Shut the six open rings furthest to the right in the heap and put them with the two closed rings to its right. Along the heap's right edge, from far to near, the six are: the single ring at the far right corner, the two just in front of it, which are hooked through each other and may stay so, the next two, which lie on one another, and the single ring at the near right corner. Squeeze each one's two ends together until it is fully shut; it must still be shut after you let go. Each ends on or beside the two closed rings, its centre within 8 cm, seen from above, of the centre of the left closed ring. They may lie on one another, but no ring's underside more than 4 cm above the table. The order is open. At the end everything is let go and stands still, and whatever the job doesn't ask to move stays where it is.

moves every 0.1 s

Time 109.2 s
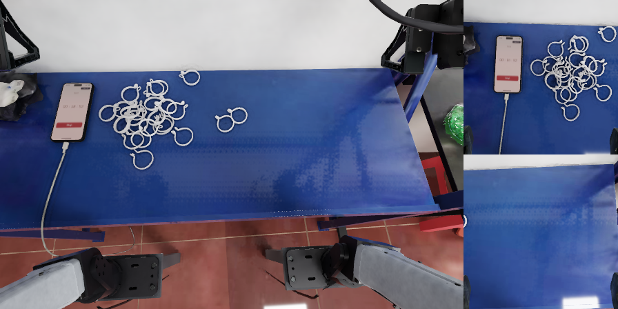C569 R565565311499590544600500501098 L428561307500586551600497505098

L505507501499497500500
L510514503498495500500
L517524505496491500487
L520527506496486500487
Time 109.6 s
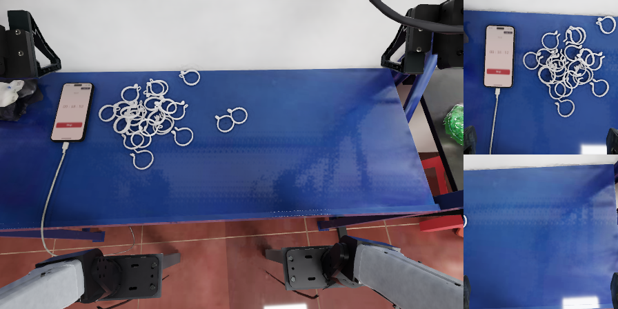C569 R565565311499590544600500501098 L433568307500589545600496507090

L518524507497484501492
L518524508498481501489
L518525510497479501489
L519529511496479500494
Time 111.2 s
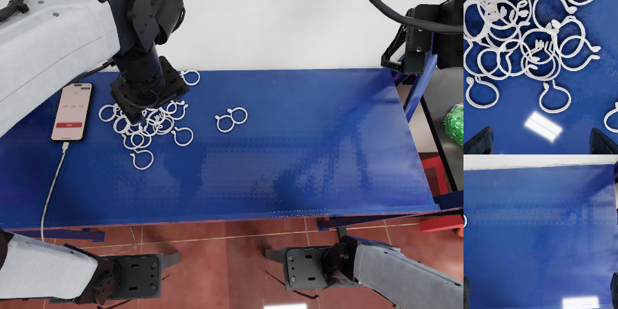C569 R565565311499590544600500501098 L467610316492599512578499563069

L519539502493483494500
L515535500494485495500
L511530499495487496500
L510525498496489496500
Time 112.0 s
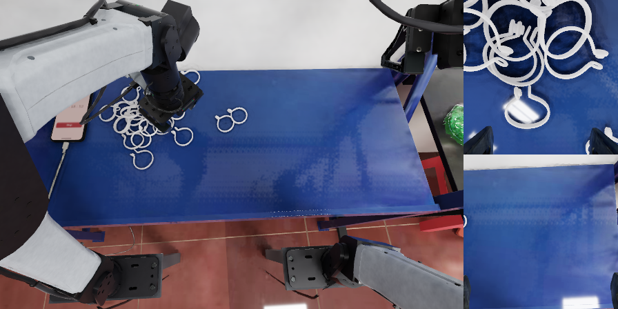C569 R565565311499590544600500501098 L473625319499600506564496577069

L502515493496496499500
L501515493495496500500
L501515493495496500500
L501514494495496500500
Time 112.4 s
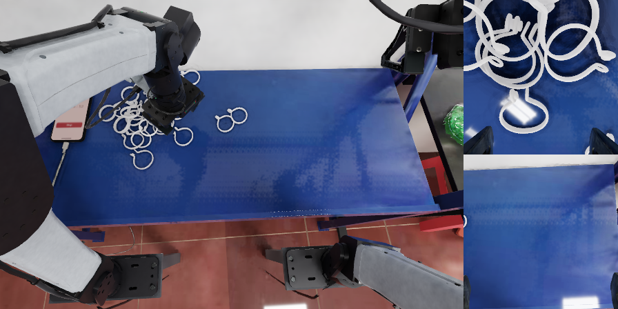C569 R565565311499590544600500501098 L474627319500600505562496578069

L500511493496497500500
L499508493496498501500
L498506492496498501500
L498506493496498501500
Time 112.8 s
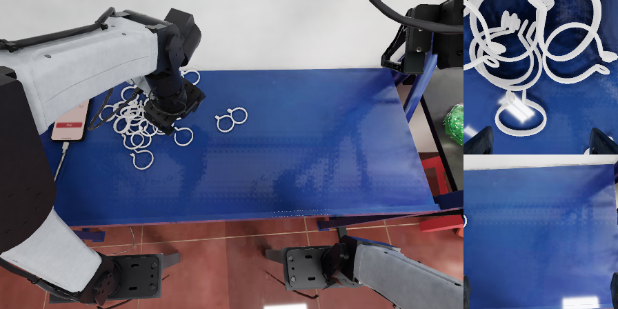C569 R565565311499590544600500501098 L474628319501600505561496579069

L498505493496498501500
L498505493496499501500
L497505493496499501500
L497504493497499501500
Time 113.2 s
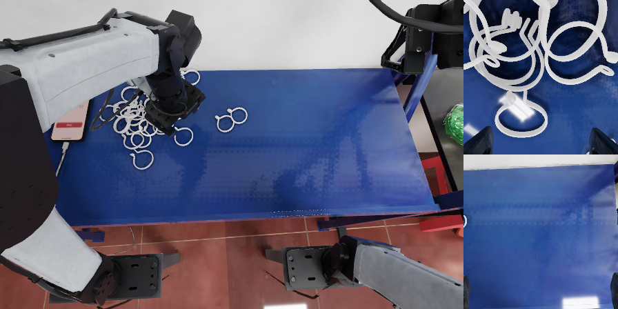C569 R565565311499590544600500501098 L474629319501600504560496580069

L498502494
L499501496
hold
hold
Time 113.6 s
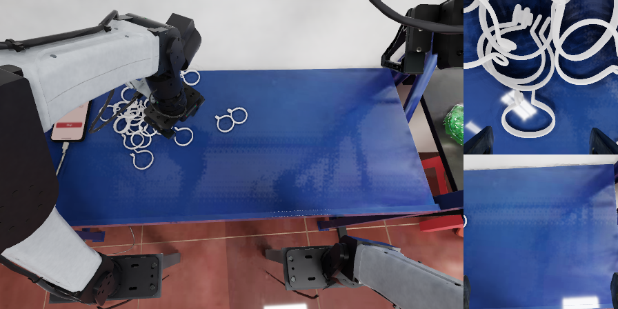C569 R565565311499590544600500501098 L474630317500600501560499580069

hold
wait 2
L501502492
L502504486
L502503486
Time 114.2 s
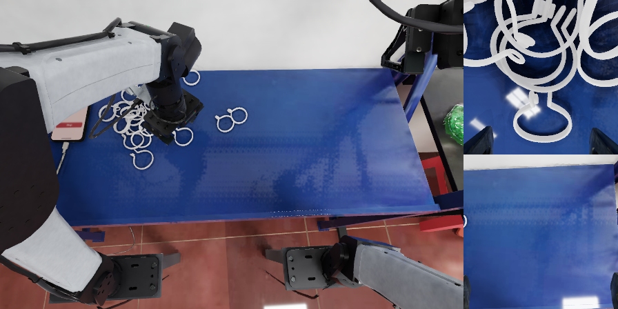C569 R565565311499590544600500501098 L473632314499600498559502581069

L504501495504501499500
L505498506507501498500
L505499508507501498500
L505500508506501498500
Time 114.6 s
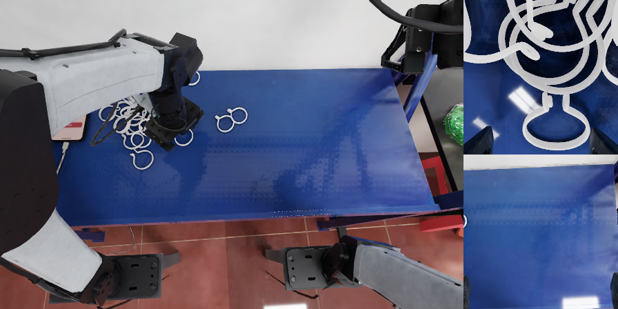C569 R565565311499590544600500501098 L473635311499600497560503580069

L504501507505501498500
L504503506505501498500
L504503506504501499500
L503503505504501499500
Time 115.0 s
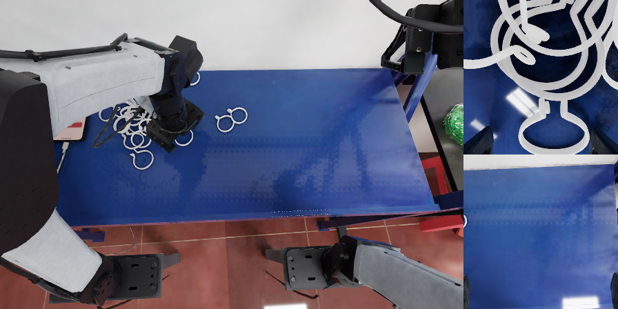C569 R565565311499590544600500501098 L473637312499600498560502580069

L504503506504501499500
L503503504503501499500
L503501504
L503501504
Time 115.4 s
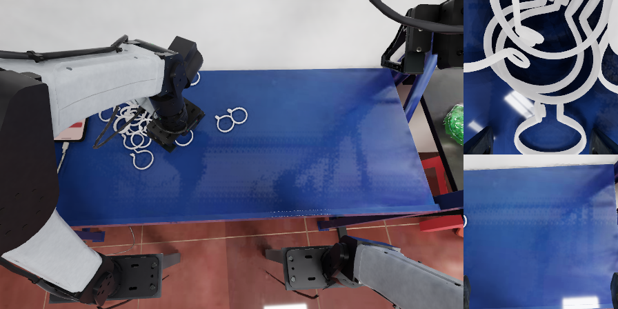C569 R565565311499590544600500501098 L474637312500600500560501580069

L503500504
L503500503
L503501503
L502501503
L501500502
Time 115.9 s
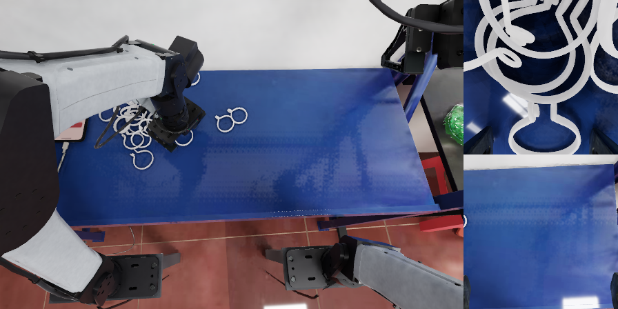C569 R565565311499590544600500501098 L474637313500600501560499580069

hold
hold
hold
hold
L500500499500500500464
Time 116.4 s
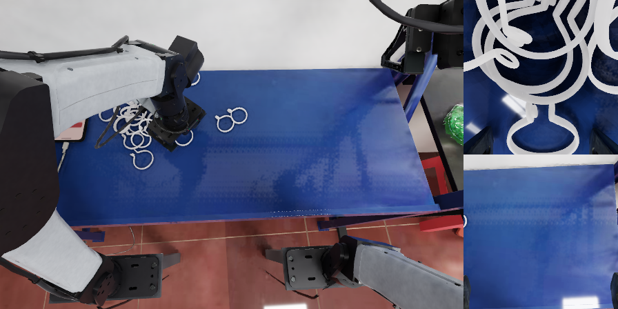C569 R565565311499590544600500501098 L474637313500600501560499580061

L500500499500500500464
L500500500500500500481
L500500500500500500492
L500500500500500500492
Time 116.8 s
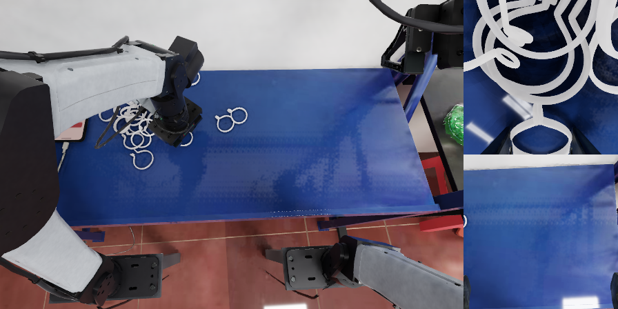C569 R565565311499590544600500501098 L474637313500600501560499580042

L500500500500500500492
L501493500
L501487501
L512472505
L522458510
L533459517
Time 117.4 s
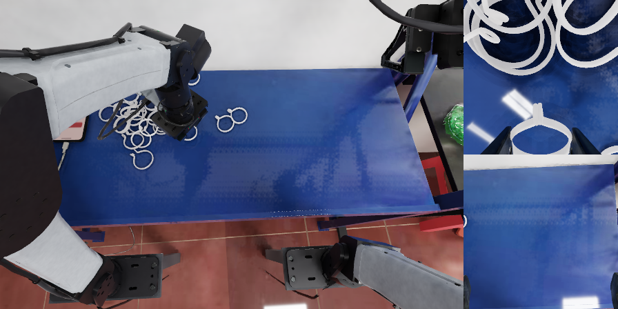C569 R565565311499590544600500501098 L479630316501600503562497579042

L536470514
L534485509496497502490
L521495502495496503490
L522498505496496502490
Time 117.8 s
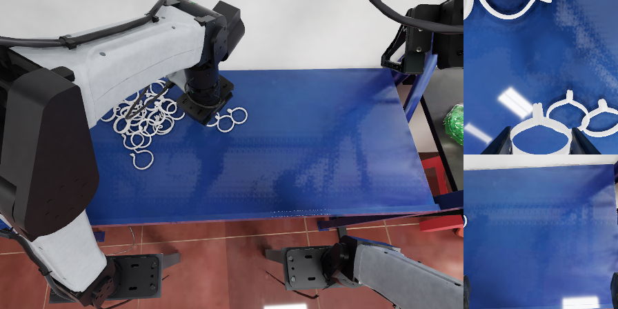C569 R565565311499590544600500501098 L491625320502600503563496578042

L522500507497496502490
L527501512498497501490
L525502510498497501490
L517505506498497501490
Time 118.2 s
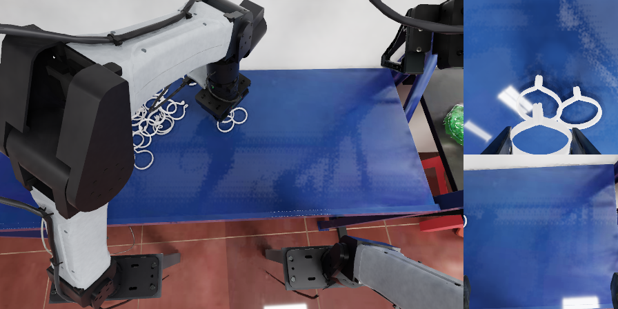C569 R565565311499590544600500501098 L500627324501600502562498578042

L511506504499497501490
L507508503499497501490
L507507504
L507505506
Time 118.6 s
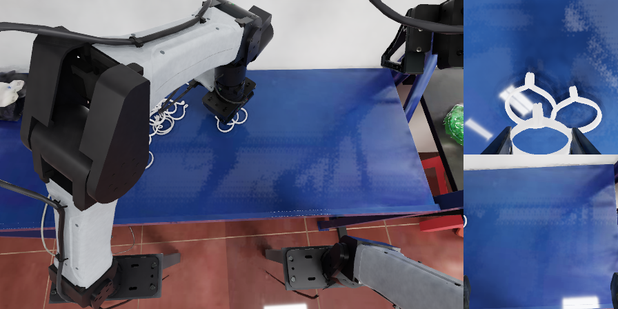C569 R565565311499590544600500501098 L502630324500600500562500579042

L507504507
L506504506
L504506506
L503505506
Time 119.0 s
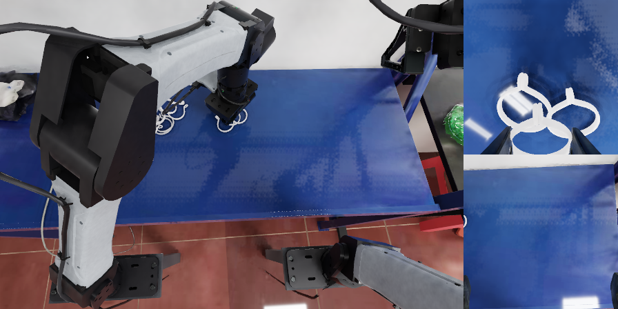C569 R565565311499590544600500501098 L503631325500600501561499579042

L502504505
L501504503
L500503502
L500503502
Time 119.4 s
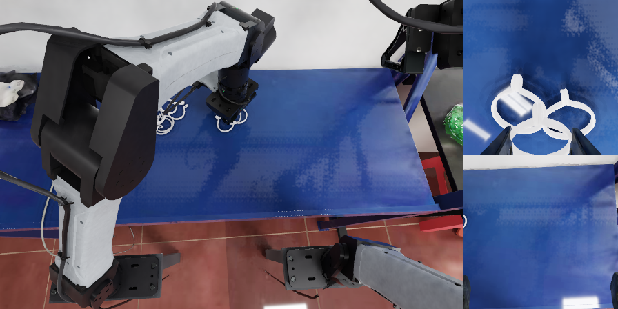C569 R565565311499590544600500501098 L504632325501600501561499579042

L500503501
L500502501
hold
hold
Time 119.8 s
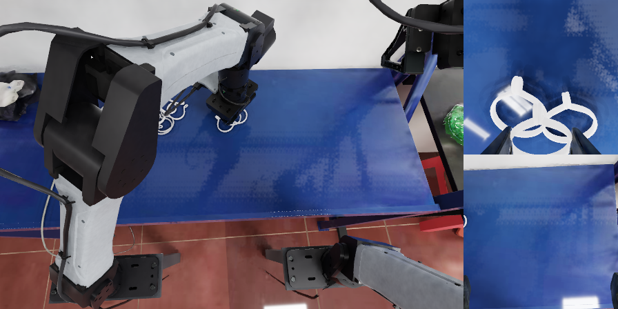C569 R565565311499590544600500501098 L504632325500600501560499580042

hold
hold
hold
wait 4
L500499501500500500514
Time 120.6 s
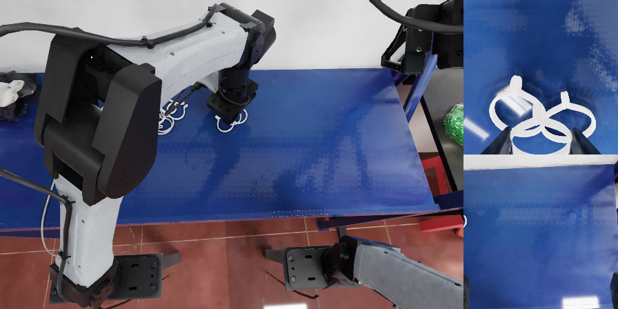C569 R565565311499590544600500501098 L504632325500600501560499580042

L500500501500500500514
L499500500500500500511
hold
hold
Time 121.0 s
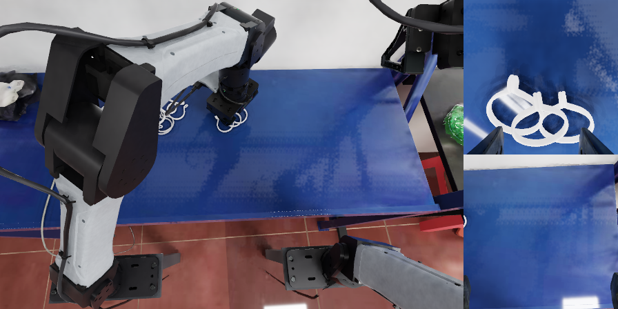C569 R565565311499590544600500501098 L504632326501600501560499580054

hold
L498495500500500501500
L498490500
L493482505504501506500
L488475509507501510500
L480476515511502516500
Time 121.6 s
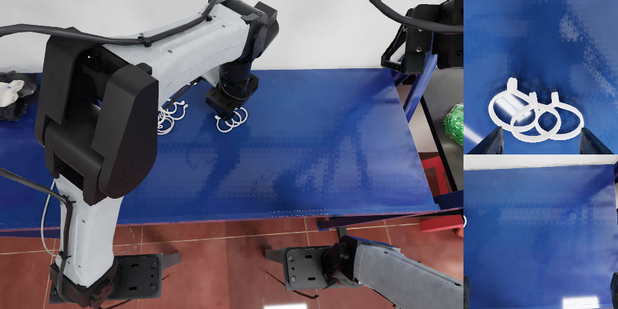C569 R565565311499590544600500501098 L503629328497600504560498580054

L474479519514502520500
L468485522516503522491
L465487525517503524491
L464490528518503524485
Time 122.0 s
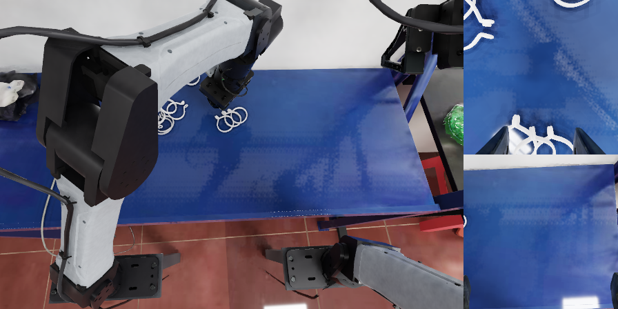C569 R565565311499590544600500501098 L495625334477595520562499579044

L464492530518504524490
L465496530518504524485
L468497529518504522490
L474498525515503518494
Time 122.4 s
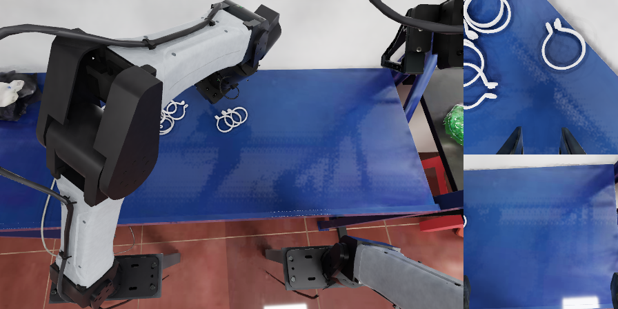C569 R565565311499590544600500501098 L487625341459584535564500576028

L477499522513503515500
L480498521512502513500
L482501518511502512500
L484500516509502511500
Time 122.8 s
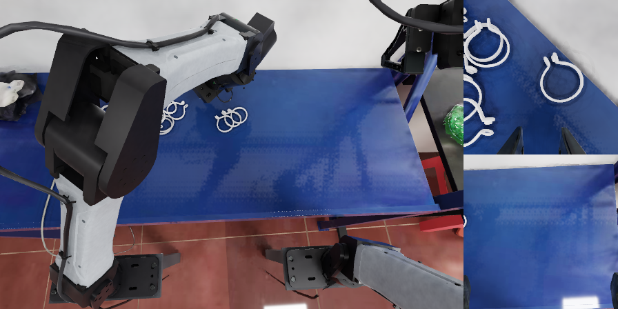C569 R565565311499590544600500501098 L482626345451575544566500575027

L486501514508502510500
L489500511506501508500
L489502509505501507500
L489504508505501508500
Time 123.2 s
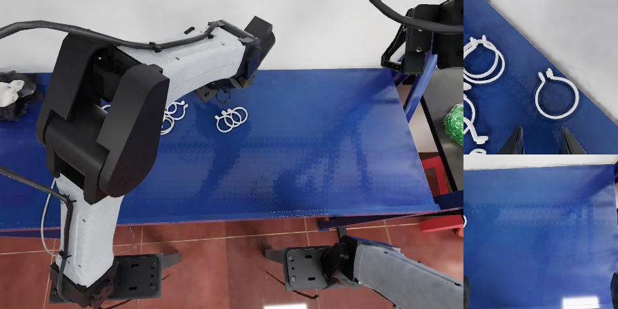C569 R565565311499590544600500501098 L480626348448570549567499574027

L488506507505501508500
L490505506504500507500
L492503505503500506500
L493501505502500504500
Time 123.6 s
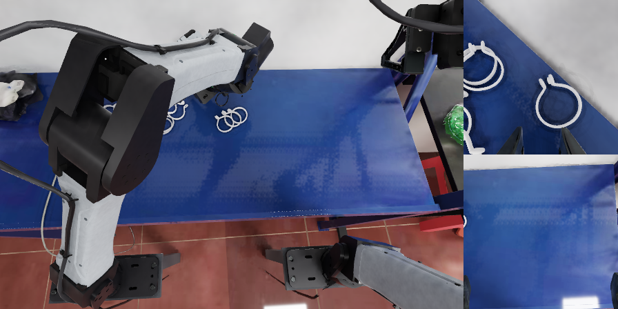C569 R565565311499590544600500501098 L479628349445567551567499574027

L493500503502500504500
L494500503501500503500
L493500502501500503500
L494500501
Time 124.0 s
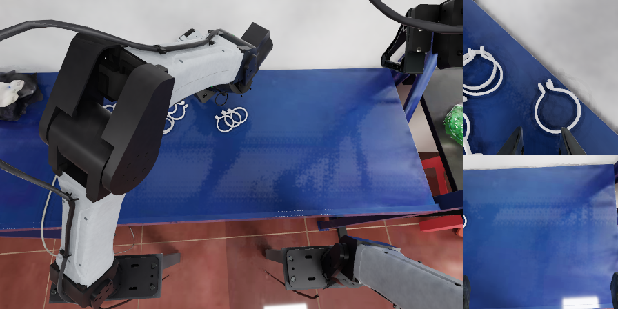C569 R565565311499590544600500501098 L478628350444565552567499574027

L496501500
hold
hold
hold
